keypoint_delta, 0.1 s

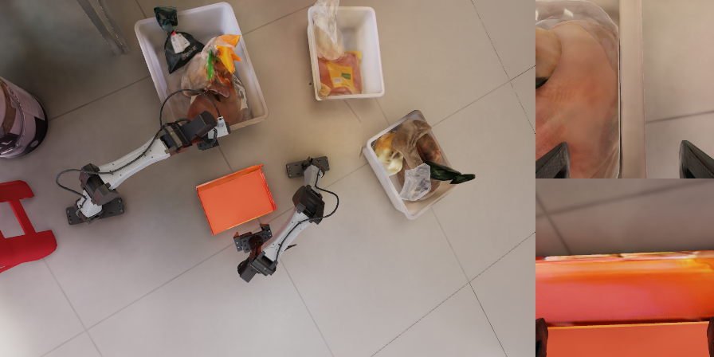R 144 1118 -160, -13 93 35, -95 -1 -32, 98. L -4 1035 224, 46 84 30, 34 15 -93, 67. Camera 1220, 19 98 5, 98 -19 0

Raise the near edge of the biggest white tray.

R500502487503499499505503495 L500499500502497504505498496
